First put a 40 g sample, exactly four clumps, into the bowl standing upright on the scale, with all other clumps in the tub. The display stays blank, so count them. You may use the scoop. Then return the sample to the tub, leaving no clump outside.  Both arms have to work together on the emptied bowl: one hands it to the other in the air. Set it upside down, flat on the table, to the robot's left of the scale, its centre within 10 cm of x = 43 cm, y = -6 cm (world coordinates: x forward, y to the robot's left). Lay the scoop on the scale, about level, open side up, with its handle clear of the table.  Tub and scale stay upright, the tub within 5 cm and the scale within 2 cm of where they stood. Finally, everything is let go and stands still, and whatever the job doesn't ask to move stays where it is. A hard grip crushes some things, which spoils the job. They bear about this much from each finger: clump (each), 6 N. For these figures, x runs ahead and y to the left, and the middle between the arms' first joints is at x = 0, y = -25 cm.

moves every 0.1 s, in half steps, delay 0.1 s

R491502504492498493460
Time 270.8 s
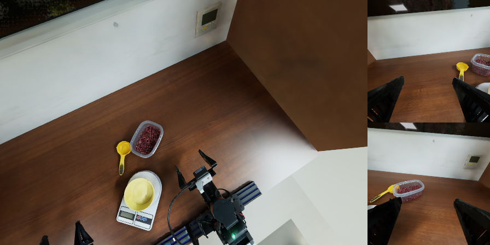C573 R502637258448511585585495553095 L402637202461511591592510538096

R479504509487494486460
R462502517477490473460
R447484523473484466465
R436480530469482459476
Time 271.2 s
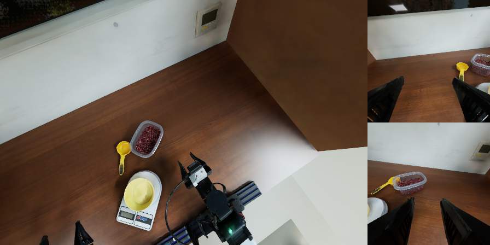C573 R498643260447533578581493558029 L402637202461511591592510538096

R430482533466480455492
R426486536464476451500
R424484539465476452500
R420482539464474454500
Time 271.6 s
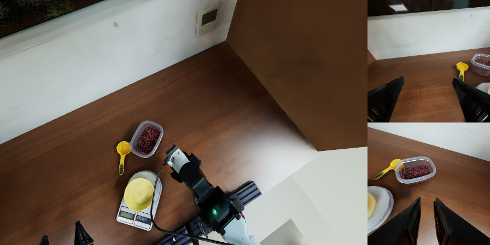C573 R487647265455570556571489570022 L402637202461511591592510538096

R417480540466474455500
R413482542465474457500
R413486542465472457500
R416490541466472459500
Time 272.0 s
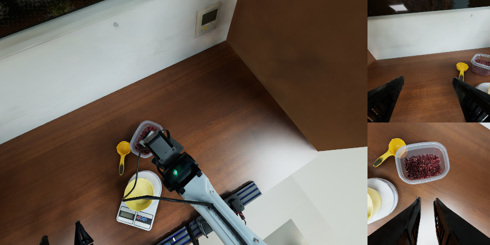C573 R475648270476593527558491581022 L402637202461511591592510538096

R417492540467474462500
R421498537471476470500
R423506536476478474500
R434516531484484484500
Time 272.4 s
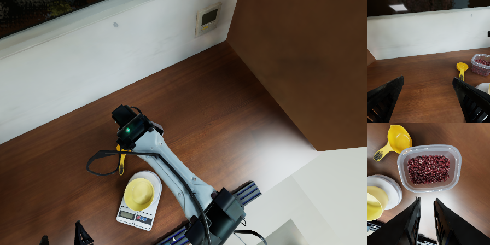C573 R466649275495600506549497587022 L402637202461511591592510538096

R436526527491488492500
R451526518497492498500
R461522512499494502500
R476512505
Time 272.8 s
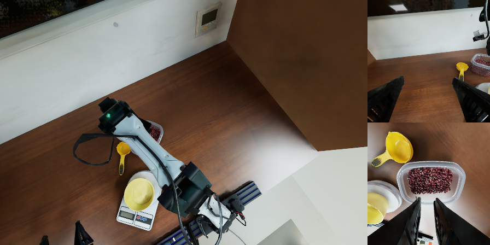C573 R457654279502600500545499589022 L402637202461511591592510538096

R483502502
R486500501
R487498499
R487500499
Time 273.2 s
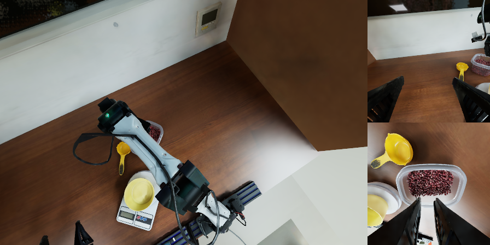C573 R456655279502600500544499590022 L402637202461511591592510538096

R487500499
R489502498
R492502498
hold
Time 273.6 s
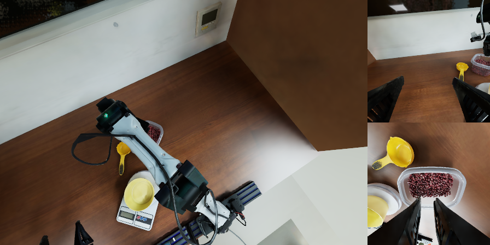C573 R455655280501600500543500590022 L402637202461511591592510538096

hold
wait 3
R501516498
R501538498
R504564493
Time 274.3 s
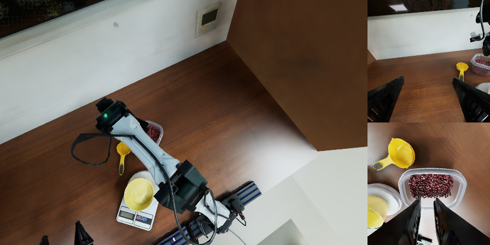C573 R454656280499600501543499590022 L402637202461511591592510538096

R510574487
R510556487
R510548487
R508548491
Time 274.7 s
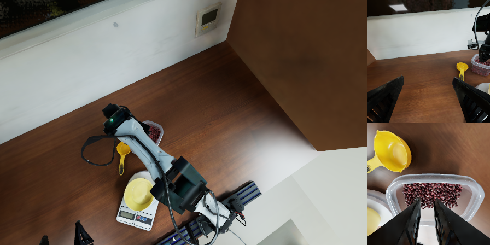C573 R453666280499600501542500591022 L402637202461511591592510538096

R510550490
R510540490
R510540490
R510540490
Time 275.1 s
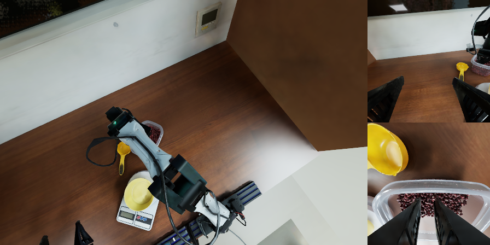C573 R453671280499600501542499591022 L402637202461511591592510538096

R511542488497500494500
R514540485495500493500
R515540486495500493500
R516540484495500493511
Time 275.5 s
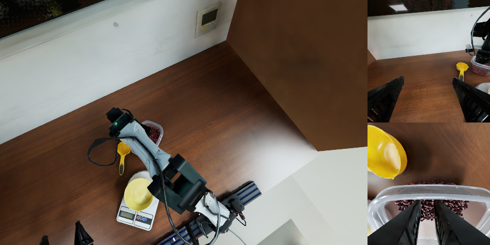C573 R453672280498600502542499591022 L402637202461511591592510538096

R518540485493500492511
R519538483493500492495
R518538481493500492490
R517540482493500492506
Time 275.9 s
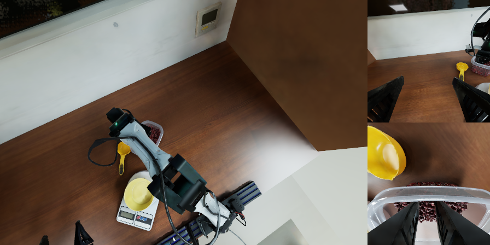C573 R453673280498600503542498591022 L402637202461511591592510538096

R516534484493500492511
R509520492496502495494
R508516493498502496490
R510518494498502496505
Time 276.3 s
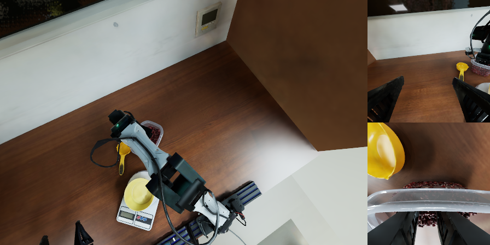C573 R453675279499600501542500591023 L402637202461511591592510538096

R510518494498502496510
R511518493498502496495
R511518493498502496491
R511520493498502496505
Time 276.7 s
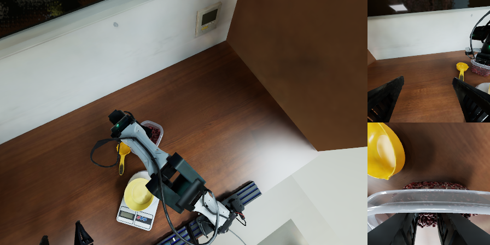C573 R453676278499600500542501591023 L402637202461511591592510538096

R511520497499502495510
R512520495499502495495
R509520492498502496491
R510520494498502496494
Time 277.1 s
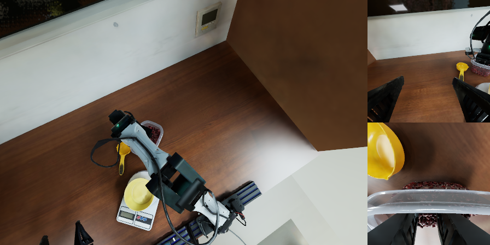C573 R453676278499600500542500591023 L402637202461511591592510538096

R512522495
R512522495
R514520496
R513518498499502495500
R513516498499502495500
R500500500500500500500
hold
R500498500
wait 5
R500500500500500500506
R500500500500500500506
hold
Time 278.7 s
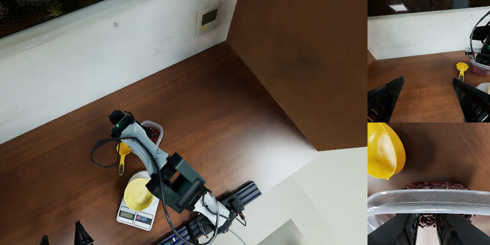C573 R453676279499600501542500591027 L402637202461511591592510538096

hold
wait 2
R499500497499500502493
R499500497499500502493
hold
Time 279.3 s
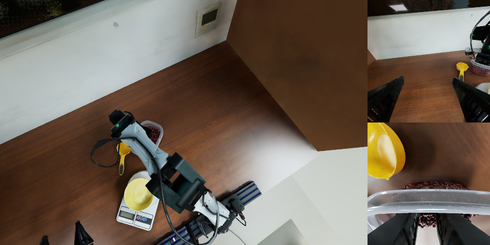C573 R453676278499600500542501591022 L402637202461511591592510538096

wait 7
R494492506
R489486512
R489468512
R489454512503500499500
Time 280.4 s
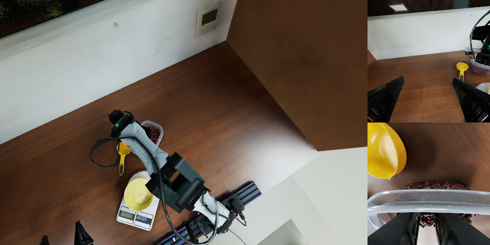C573 R453675278500600499542501591021 L402637202461511591592510538096

R490428510
R492412509504502500500
R494414510
R492418514506502501500
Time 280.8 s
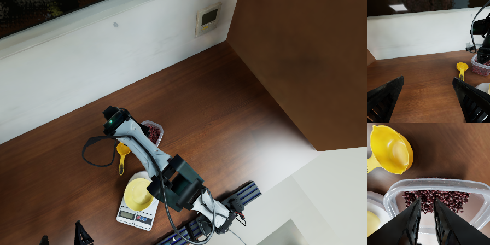C573 R452665278501600498542502591021 L402637202461511591592510538096

R496438511506502501500
R497454510
R499472506
R499480506
